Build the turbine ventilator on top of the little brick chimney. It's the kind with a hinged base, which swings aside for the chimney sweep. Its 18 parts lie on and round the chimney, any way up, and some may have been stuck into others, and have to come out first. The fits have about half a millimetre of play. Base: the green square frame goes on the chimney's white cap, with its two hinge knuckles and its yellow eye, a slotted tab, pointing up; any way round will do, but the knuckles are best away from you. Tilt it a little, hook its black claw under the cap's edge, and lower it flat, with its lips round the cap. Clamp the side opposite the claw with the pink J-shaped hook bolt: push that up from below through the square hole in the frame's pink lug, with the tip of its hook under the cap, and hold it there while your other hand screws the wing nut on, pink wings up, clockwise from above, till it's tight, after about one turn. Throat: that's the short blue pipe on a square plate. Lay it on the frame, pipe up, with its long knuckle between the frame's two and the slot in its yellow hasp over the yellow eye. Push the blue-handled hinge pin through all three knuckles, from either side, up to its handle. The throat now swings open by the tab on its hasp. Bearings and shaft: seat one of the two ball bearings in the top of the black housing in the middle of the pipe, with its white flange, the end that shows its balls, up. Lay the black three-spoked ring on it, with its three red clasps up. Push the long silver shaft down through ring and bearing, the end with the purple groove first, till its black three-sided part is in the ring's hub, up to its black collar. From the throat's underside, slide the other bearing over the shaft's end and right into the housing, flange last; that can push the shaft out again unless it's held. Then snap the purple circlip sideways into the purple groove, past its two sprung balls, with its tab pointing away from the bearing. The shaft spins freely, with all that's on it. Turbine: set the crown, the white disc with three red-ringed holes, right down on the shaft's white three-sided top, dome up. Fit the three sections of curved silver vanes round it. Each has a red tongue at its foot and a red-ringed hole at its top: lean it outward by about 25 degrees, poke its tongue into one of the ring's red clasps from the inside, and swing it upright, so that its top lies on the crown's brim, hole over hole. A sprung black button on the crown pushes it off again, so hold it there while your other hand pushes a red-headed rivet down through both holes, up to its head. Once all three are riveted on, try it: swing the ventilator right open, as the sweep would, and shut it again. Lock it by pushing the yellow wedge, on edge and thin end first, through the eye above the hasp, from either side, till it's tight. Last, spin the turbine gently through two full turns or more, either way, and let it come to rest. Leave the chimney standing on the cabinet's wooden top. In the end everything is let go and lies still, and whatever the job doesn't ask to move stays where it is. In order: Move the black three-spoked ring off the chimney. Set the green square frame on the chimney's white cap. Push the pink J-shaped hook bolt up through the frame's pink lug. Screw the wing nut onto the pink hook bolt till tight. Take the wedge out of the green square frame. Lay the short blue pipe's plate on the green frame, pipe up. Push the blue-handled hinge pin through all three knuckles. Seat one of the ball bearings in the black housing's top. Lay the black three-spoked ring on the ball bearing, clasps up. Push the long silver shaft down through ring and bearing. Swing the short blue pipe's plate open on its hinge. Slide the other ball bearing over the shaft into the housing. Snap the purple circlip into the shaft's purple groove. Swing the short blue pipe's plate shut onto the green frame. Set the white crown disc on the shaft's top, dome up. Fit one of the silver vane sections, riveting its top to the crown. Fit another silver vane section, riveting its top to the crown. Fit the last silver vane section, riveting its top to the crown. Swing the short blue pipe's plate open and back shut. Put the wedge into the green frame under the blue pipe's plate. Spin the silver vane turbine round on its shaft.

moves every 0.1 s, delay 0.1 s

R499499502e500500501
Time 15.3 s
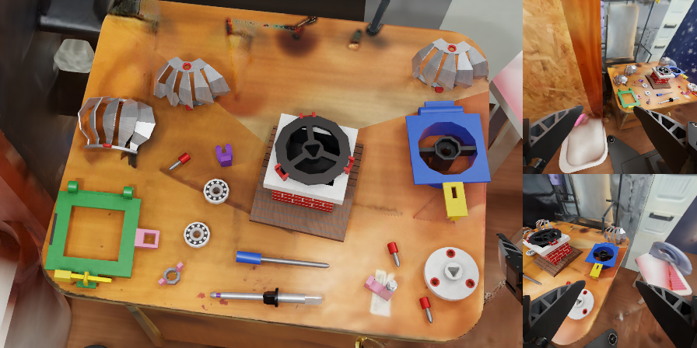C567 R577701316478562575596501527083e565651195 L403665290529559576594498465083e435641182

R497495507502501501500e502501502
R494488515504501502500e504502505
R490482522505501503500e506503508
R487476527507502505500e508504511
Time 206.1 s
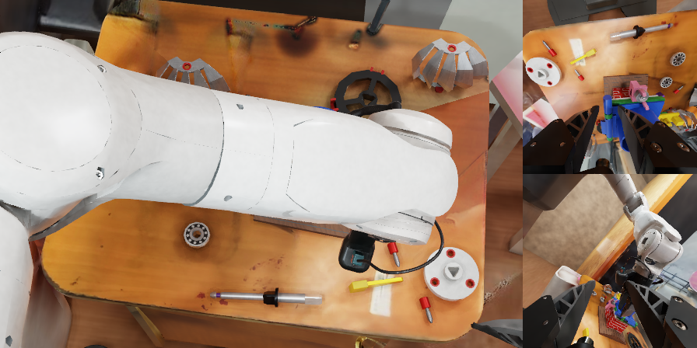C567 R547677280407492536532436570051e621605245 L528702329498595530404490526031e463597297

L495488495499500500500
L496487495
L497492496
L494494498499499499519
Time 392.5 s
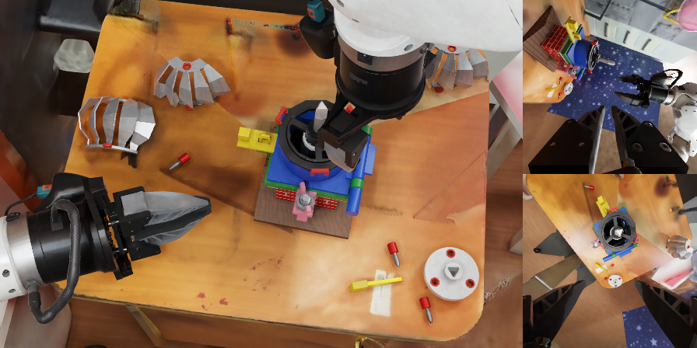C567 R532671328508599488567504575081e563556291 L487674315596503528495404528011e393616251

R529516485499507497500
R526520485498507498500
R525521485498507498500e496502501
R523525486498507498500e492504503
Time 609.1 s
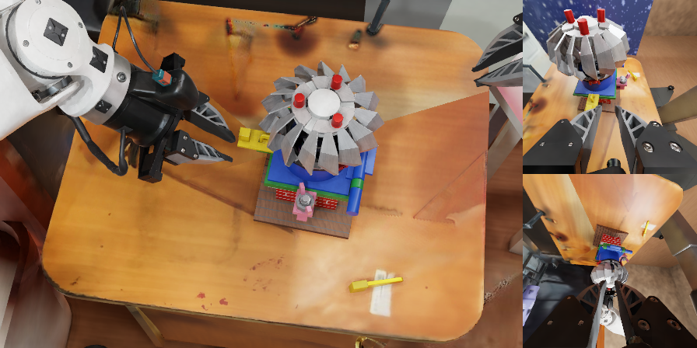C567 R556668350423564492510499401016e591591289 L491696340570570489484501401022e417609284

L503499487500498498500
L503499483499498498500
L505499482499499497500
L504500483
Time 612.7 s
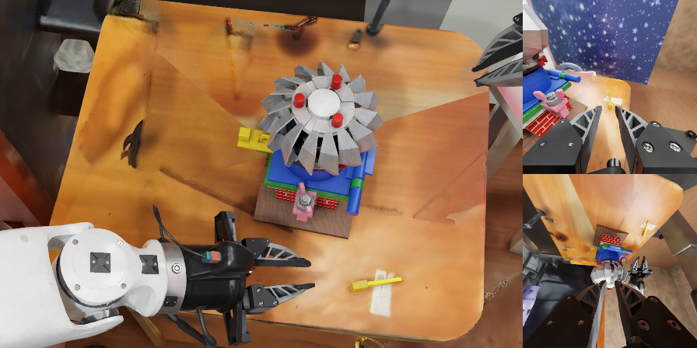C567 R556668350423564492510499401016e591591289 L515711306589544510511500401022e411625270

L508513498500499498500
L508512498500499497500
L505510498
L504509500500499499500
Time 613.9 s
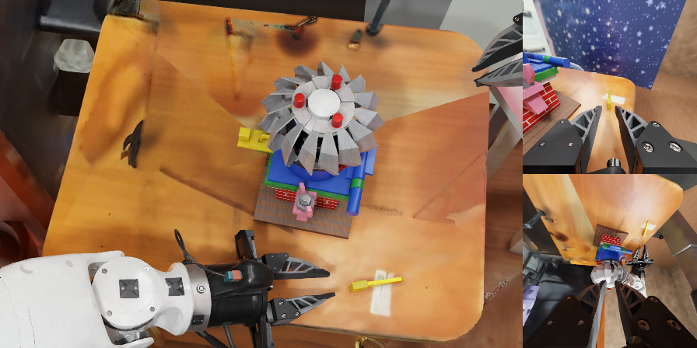C567 R556668350423564492510499401016e591591289 L521721306591539514516500401022e420634270

L502505499500500499500
L503504499
L503504499
L502503500500500499500
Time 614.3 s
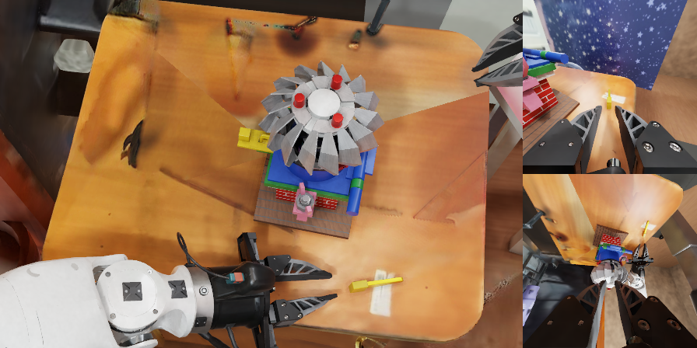C567 R556668350423564492510499401016e591591289 L522723307591538515516499401022e422636270

L502503499
L502504498
L503503499500500499500
L502503499
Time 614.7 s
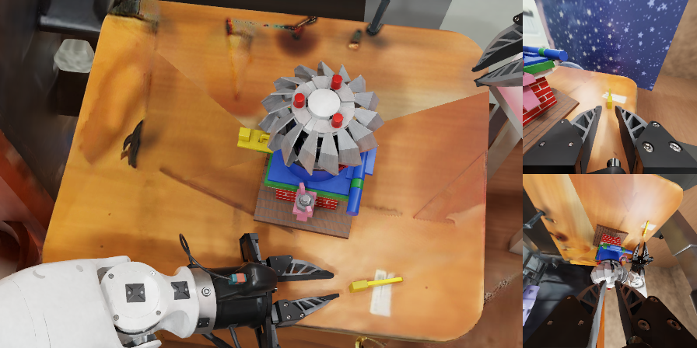C567 R556668350423564492510499401016e591591289 L522724307592537516517499401022e423637270

L502504498
L502504499499500499500
L503504499
L502503499
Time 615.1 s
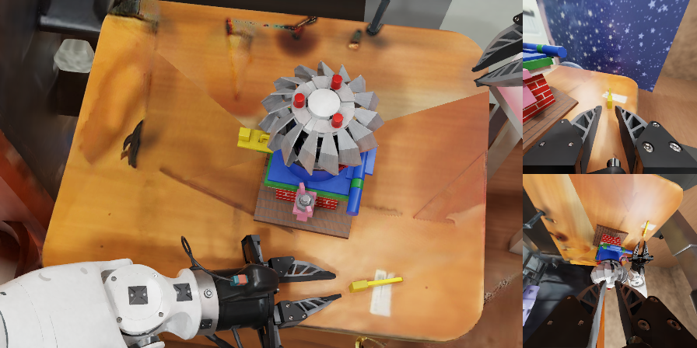C567 R556668350423564492510499401016e591591289 L523726307592536516518498402022e425638269

hold
hold
L501500498
hold
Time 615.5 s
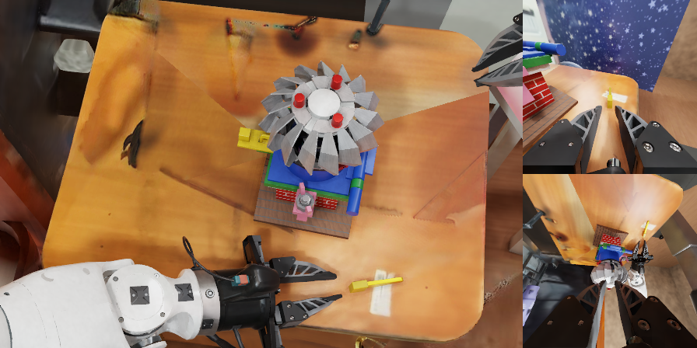C567 R556668350423564492510499401016e591591289 L523726307592536516517498402022e425639269

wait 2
L503501500
L506502501500499501500
L508503501
L507502500
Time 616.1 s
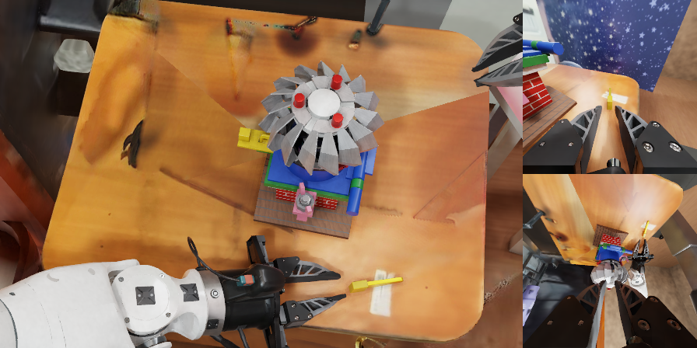C567 R556668350423564492510499401016e591591289 L526727307592536516518498402022e427639269

L506502501
L504503503
L505502502
L504502502501500501500
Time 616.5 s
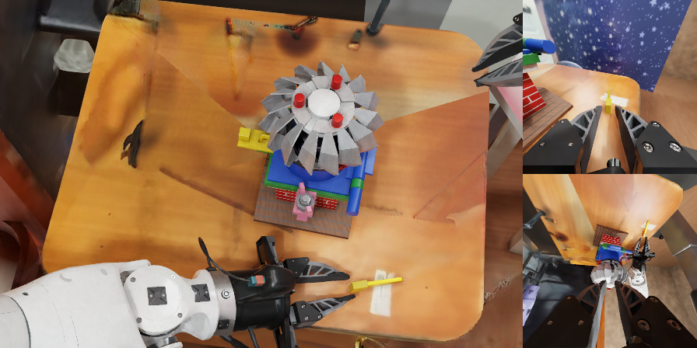C567 R556668350423564492510499401016e591591289 L528727307592536516518498402022e429640270

L503502502
L503501501
L503501501
L503502501
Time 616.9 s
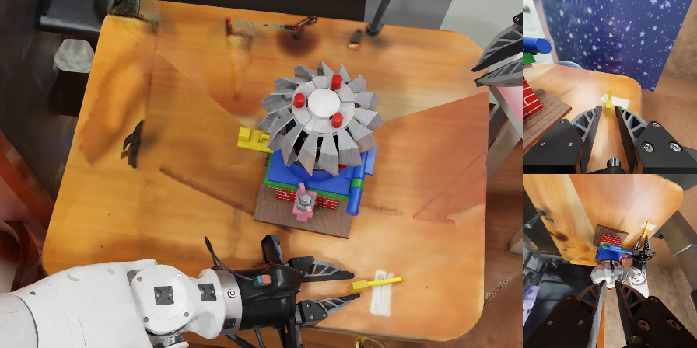C567 R556668350423564492510499401016e591591289 L530728308592537516518499402022e430641270

L503502501
L503502501
L503501501
L503501501
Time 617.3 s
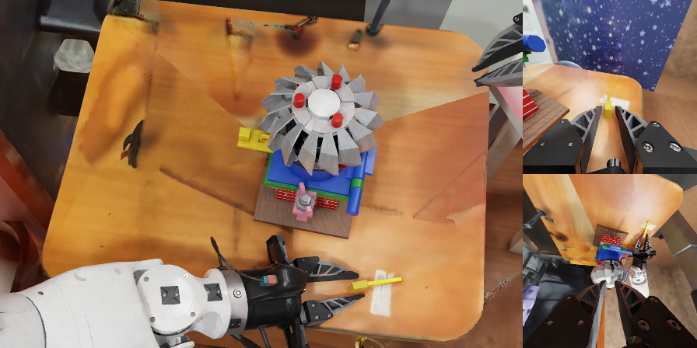C567 R556668350423564492510499401016e591591289 L531728308592537516518499402022e431641270

L503501502
L502501501
L501501501
L502501501
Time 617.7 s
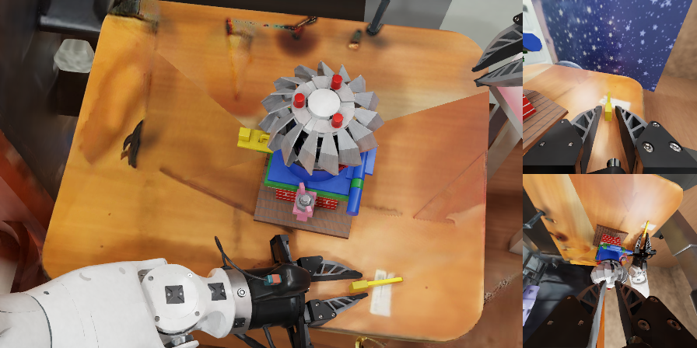C567 R556668350423564492510499401016e591591289 L532729308591537516518499402022e433642270

L502501501
hold
L500500500500500501493
L500500500500500501493
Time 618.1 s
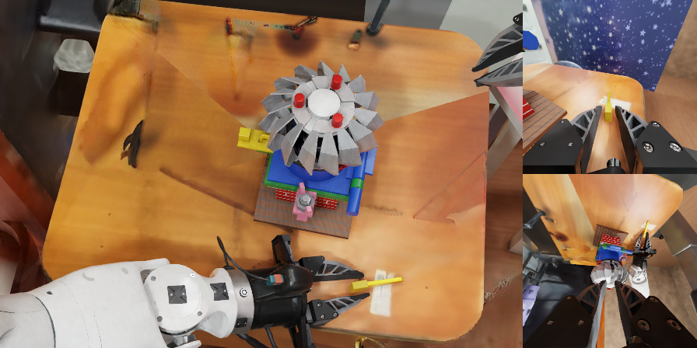C567 R556668350423564492510499401016e591591289 L532729308591537516518499402020e433642270

L499499501501500500488
L498500502501500500490
L498500502500500501492
L499501501500500501493
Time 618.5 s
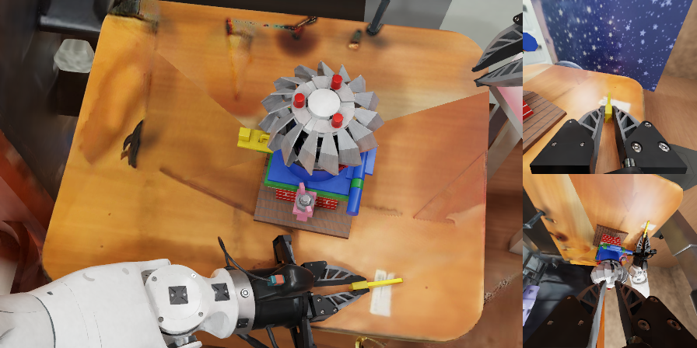C567 R556668350423564492510499401016e591591289 L533729308591537516518499402010e433642270

L499501501500500500495
L499501501500500500495
hold
hold
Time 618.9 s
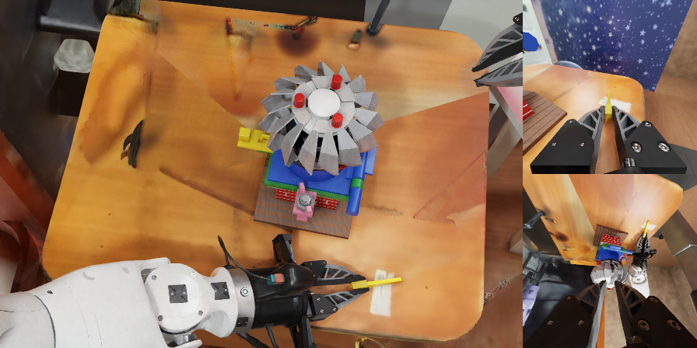C567 R556668350423564492510499401016e591591289 L533729308591537516518499402010e432641270

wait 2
L498495499500499501491
L497489498
L498484498501499499491
L500483498
L499484497500499500491
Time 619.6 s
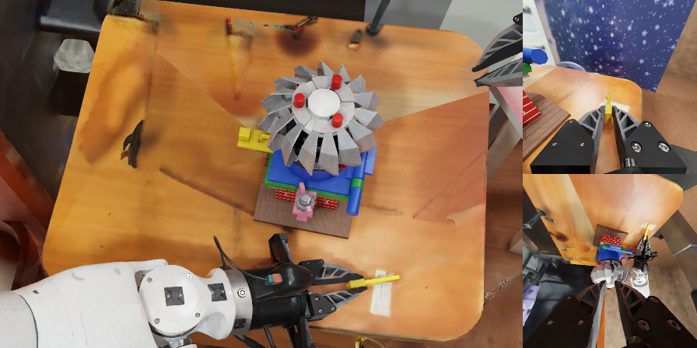C567 R556668350423564492510499401016e591591289 L531724307591538518520499402010e428639270

L499488499
L499488496501498499491
L496487496501497499491
L495486494500497499491
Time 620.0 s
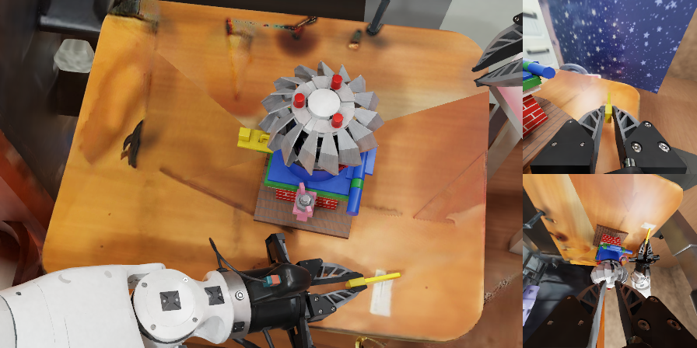C567 R556668350423564492510499401016e591591289 L530720306590538522523499403010e423637270

L496485496501497500491
L496485495501497500491
L496484495500497499491
L497487495
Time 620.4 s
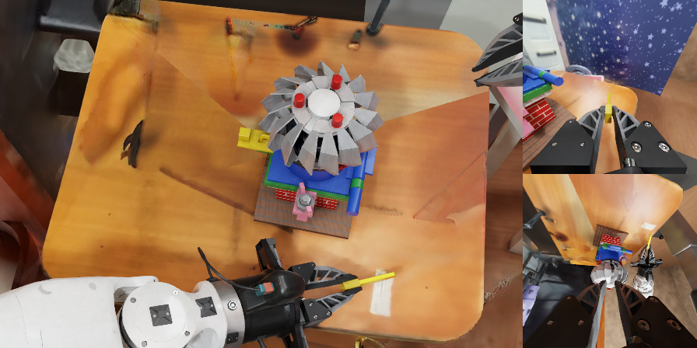C567 R556668350423564492510499401016e591591289 L528715305589538526528500404010e418634269

L496487497501497499491
L494487497501496499491
L493487495500496500491
L494486495500496500491
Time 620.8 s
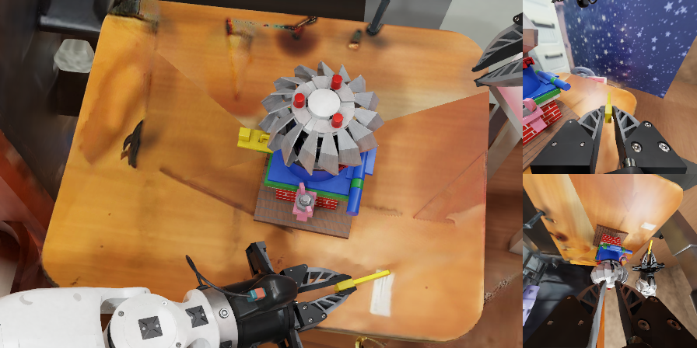C567 R556668350423564492510499401016e591591289 L525711304588538531533500406010e414632267

L495485495500496499491
L494486496501496499491
L493486496501496499491
L496491496
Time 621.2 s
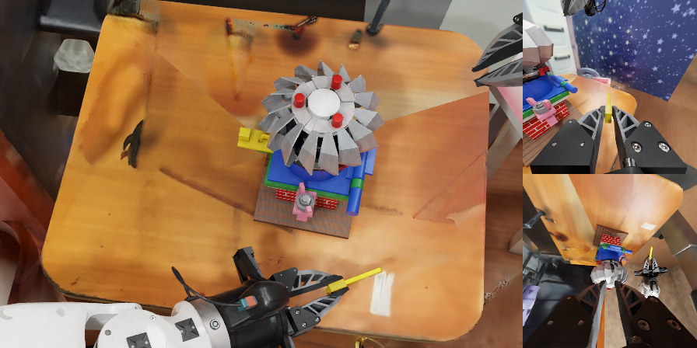C567 R556668350423564492510499401016e591591289 L522705302585537537540500408010e409630264

L496491496500497500491
L492489498500495500491
L491488497500495499491
L492488497500495499491
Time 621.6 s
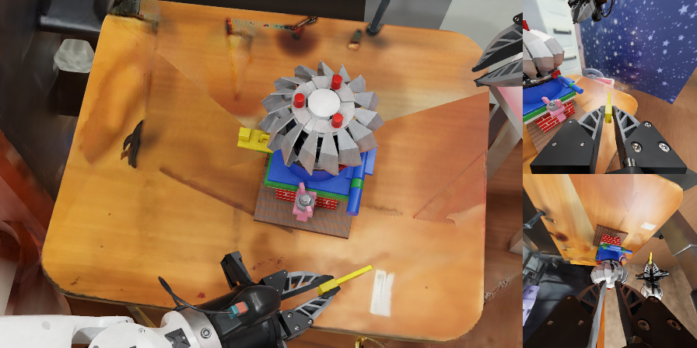C567 R556668350423564492510499401016e591591289 L519702302583537541544500410010e406628262

L492487498500495499491
L492487498500495499491
L494489499501496499491
L493490500501495499491
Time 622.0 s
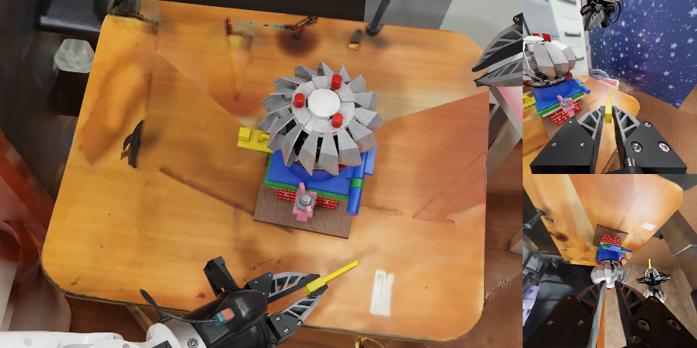C567 R556668350423564492510499401016e591591289 L516697301580537548551500414010e402626259

L490490502500493500491
L490489502500493500491e494494498
L490488502500493499491e495494498
L490489502500494499491
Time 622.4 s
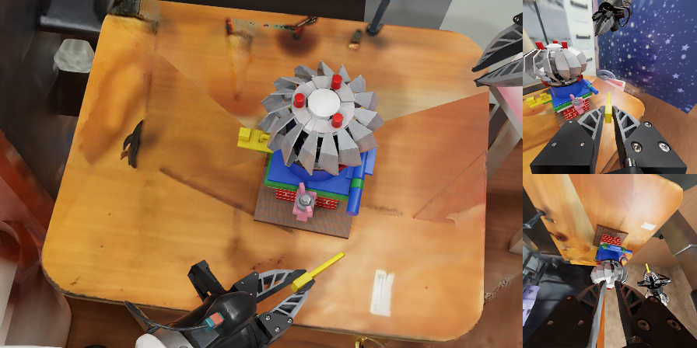C567 R556668350423564492510499401016e591591289 L511694302574537556560500420010e400624257

L493492502501496499491
L492493503501494499491
L489494506500492499491
L489493507500492499491
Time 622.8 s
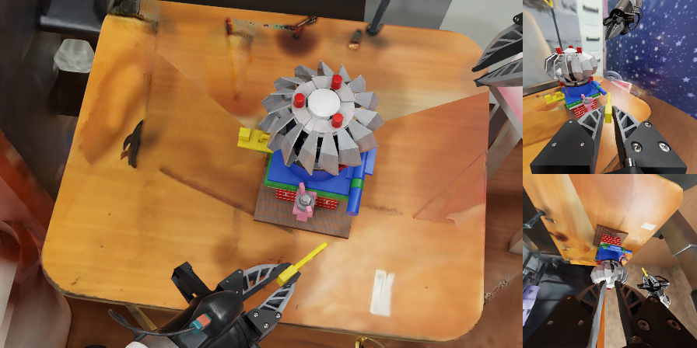C567 R556668350423564492510499401016e591591289 L507691303569536562567500426010e398623256

L489492508500492499491
L492494505500494499491
L492497507501493499491
L491498510501492499491
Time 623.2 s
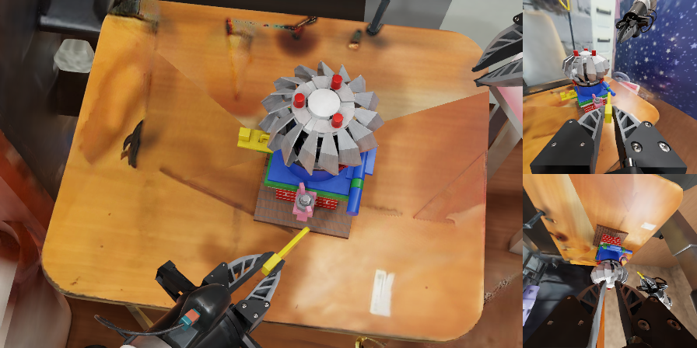C567 R556668350423564492510499401016e591591289 L503690306562536570575500433010e398623254

L491499511500492499491
L490499511500491500491
L494499507501494500491
L497501507500495499491
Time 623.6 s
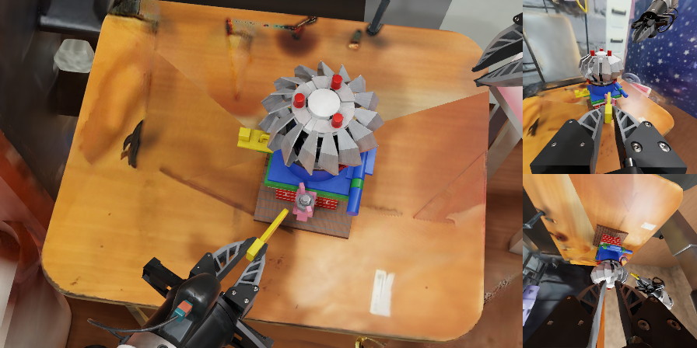C567 R556668350423564492510499401016e591591289 L499690310554536576581500442010e399625254

L495503512500493499491
L495504514501492499491
L495504513501492500491
L495504510500493500491
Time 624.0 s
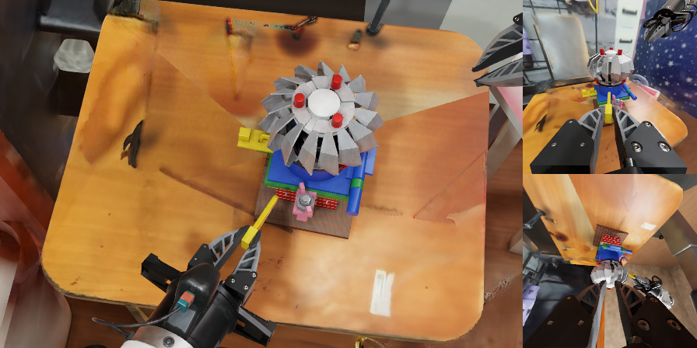C567 R556668350423564492510499401016e591591289 L497692315546535581587500451010e401628255

L497505511500494499491
L499507512501493499491
L499507512501493500491
L499508511500494500491
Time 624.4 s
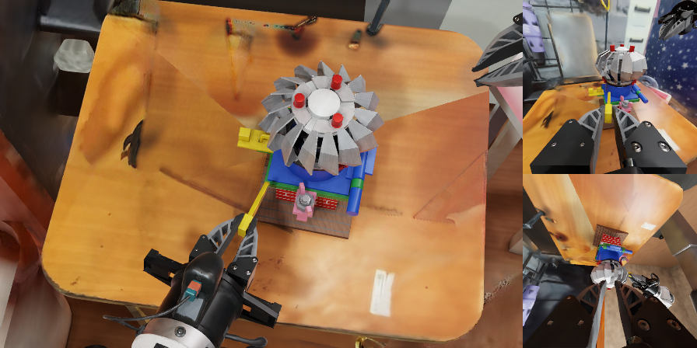C567 R556668350423564492510499401016e591591289 L497694319539535585591500458010e405631257

L498507512500494499491
L499506511501494499491
L499503507501496500491
L500503505500497500491
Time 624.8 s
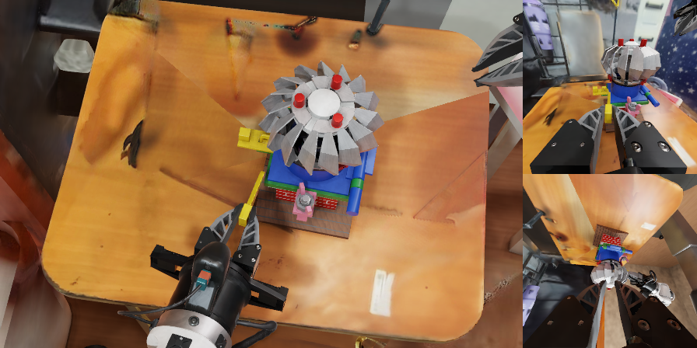C567 R556668350423564492510499401016e591591289 L496697323532535588594499466010e409635258

L500505507500497500491
L502505507500497500491
L500504506500497499491
L501503506501497499491
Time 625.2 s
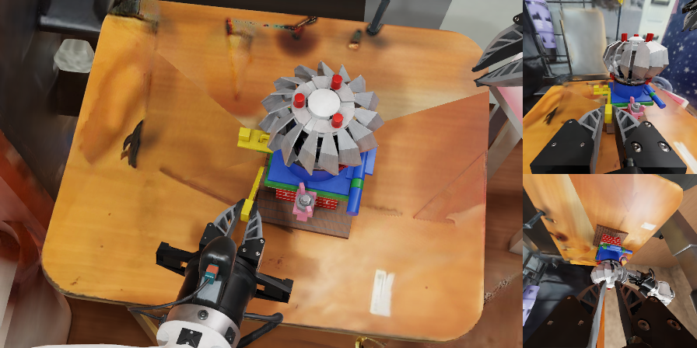C567 R556668350423564492510499401016e591591289 L497700325529535589595499469010e412637259

L500504505501497500491
L501503505
L500502505500498500491
L500502504500497499491
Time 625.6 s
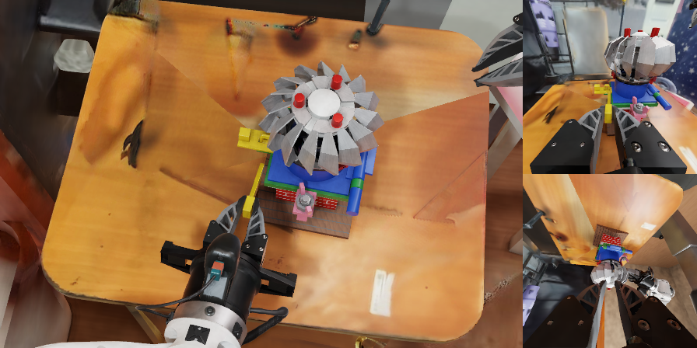C567 R556668350423564492510499401016e591591289 L497701327526535590596500472010e414639259

L501502503
L500502503
L500501504500498500491
L501501504
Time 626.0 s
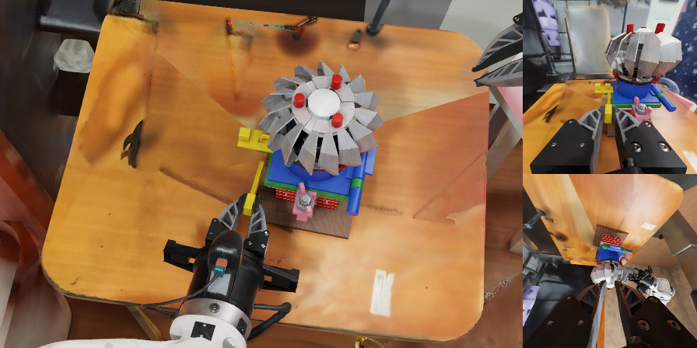C567 R556668350423564492510499401016e591591289 L497703328524535591597499475010e416640260

L501501504501498500491
L499502503
L501501503500498499491
L500501504
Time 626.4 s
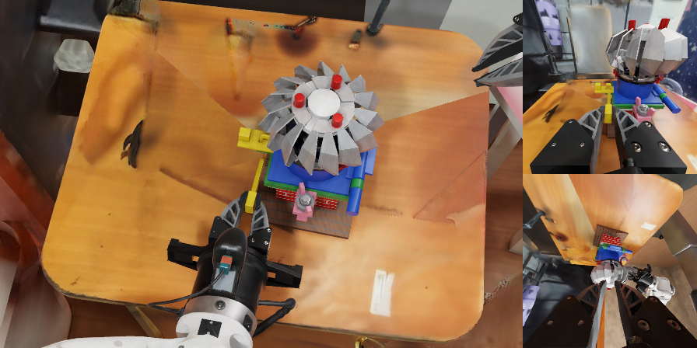C567 R556668350423564492510499401016e591591289 L498704329522535591597499477010e418641260

L501501504
L500502503501498500491
L501500502
hold
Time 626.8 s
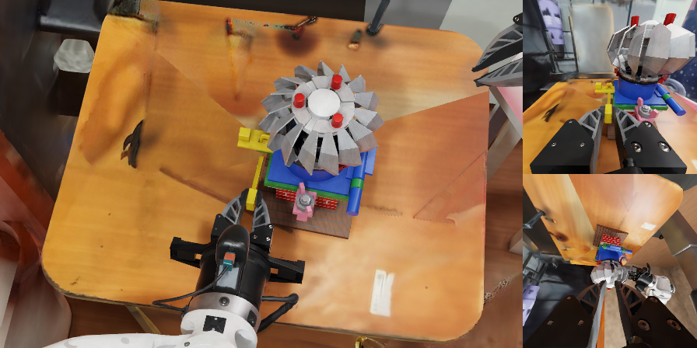C567 R556668350423564492510499401016e591591289 L498705330520535592598499479010e419642260

L499499502
L499499501
hold
hold
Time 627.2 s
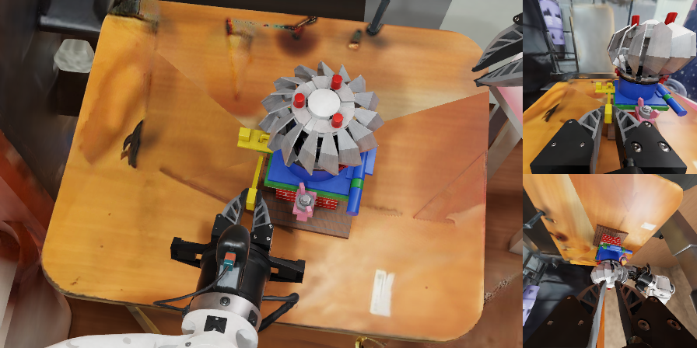C567 R556668350423564492510499401016e591591289 L498705331520534592598499479010e419642260

hold
L501499503
L501500506
L501500507
L501499507
L501499505501501500491
L501499505
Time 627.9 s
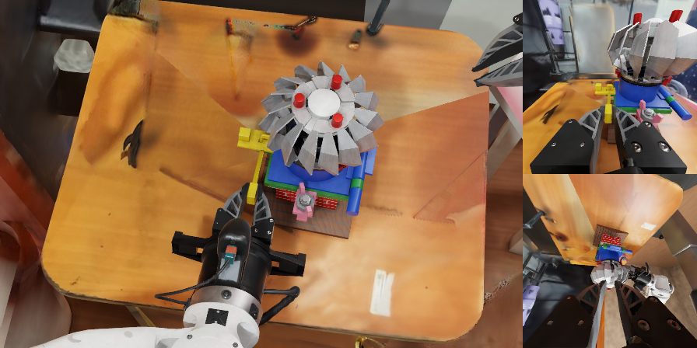C567 R556668350423564492510499401016e591591289 L498705333520534592598499479010e420642261

L500500505
L501500505
L501499505
L500500505501500501491
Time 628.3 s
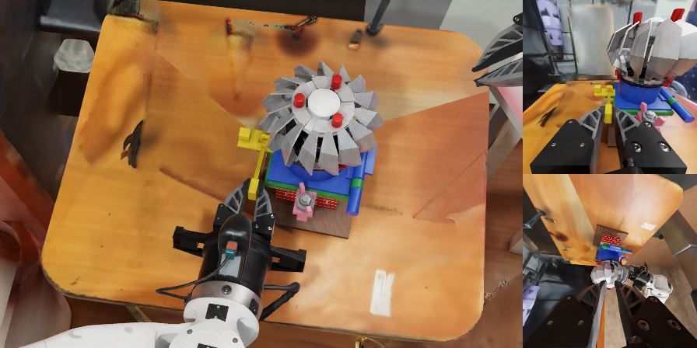C567 R556668350423564492510499401016e591591289 L499705334521533592598499478010e421642261

L500501505
L500501503
hold
hold
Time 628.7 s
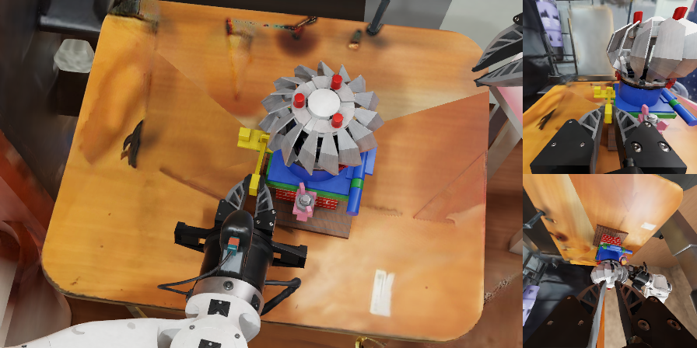C567 R556668350423564492510499401016e591591289 L499705335521533592598500478010e421642262

L500500503
L500500504
L500501504
L500501504
L500501504
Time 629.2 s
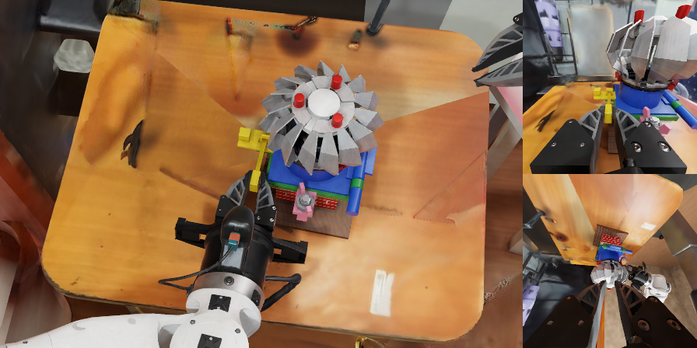C567 R556668350423564492510499401016e591591289 L499705337521532592598500478010e422642262

L500501503
hold
hold
hold
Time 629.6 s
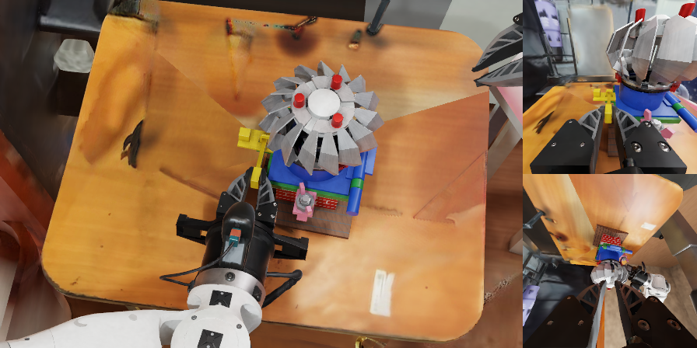C567 R556668350423564492510499401016e591591289 L499705338521532592598500478010e422642263

hold
L500501503
L501501505
L501501505499500500491
L500501502
L500501502
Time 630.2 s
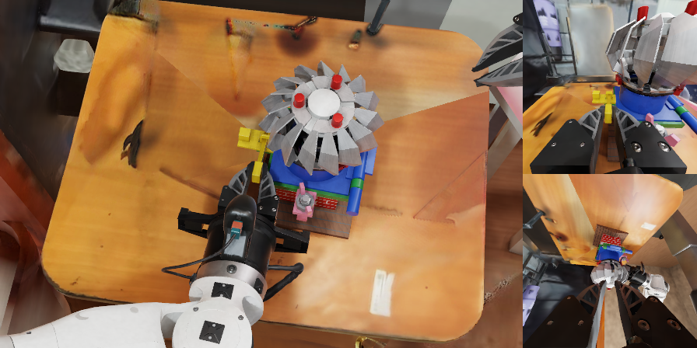C567 R556668350423564492510499401016e591591289 L500705339521533592598500478010e423642263

L500501503
L500501503
L500501503499500499491
L500501503
